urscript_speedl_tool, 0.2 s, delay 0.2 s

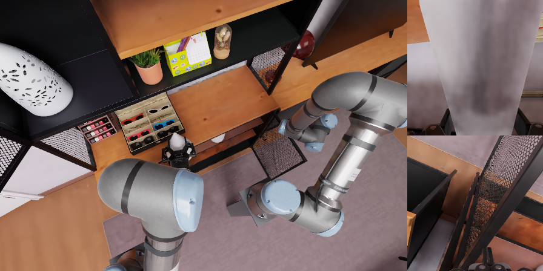R 529 1118 526, -22 92 32, -65 10 -75, 0. L -118 816 320, -18 31 94, -98 0 -19, 70. Camera 644, 0 92 39, 100 0 0

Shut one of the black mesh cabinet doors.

speedl(in_tool([0.022, -0.021, -0.012, -0.01, 0.04, 0.18]), a=5) # right
rq_move(254) # right
speedl(in_tool([0.048, -0.025, 0.009, -0.05, 0.01, -0.02]), a=5) # left
rq_move(168) # left
